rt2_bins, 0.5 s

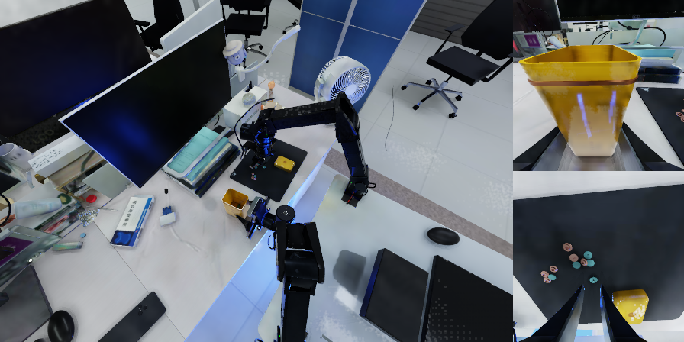R 385 -188 34, -2 0 -100, -4 -100 0, 23. L 343 41 38, 98 12 -15, 12 -99 0, 58. Camera 153 222 735, 29 -44 -85, -83 -55 0

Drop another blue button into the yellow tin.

0 128 128 118 129 130 128 187 129 128 128 128 129 127 204
